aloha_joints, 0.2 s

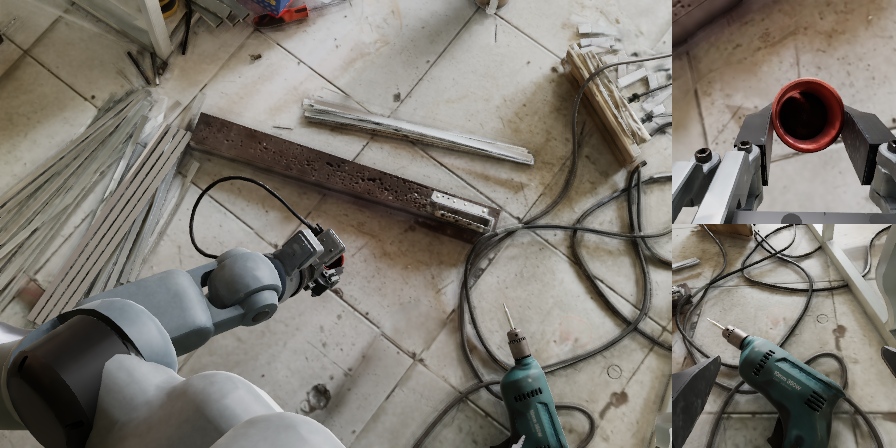R joints -113 71 28 122 13 -14 2, 301 -205 229, 80 14 -58, 16 -99 -3, 101. L joints 93 -63 -18 -106 -30 38 -15, 303 234 86, 49 -7 -87, -13 -99 0, 39. Camera 110 35 1441, 17 17 -97, 70 -71 0
[1.627, -1.097, -0.322, -1.859, -0.530, 0.671, -0.255, 0.38, -1.981, 1.243, 0.482, 2.133, 0.223, -0.236, 0.035, 1.00]

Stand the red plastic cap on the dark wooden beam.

[1.612, -1.095, -0.360, -1.840, -0.652, 0.657, -0.355, 0.32, -1.981, 1.243, 0.482, 2.133, 0.223, -0.236, 0.035, 1.00]
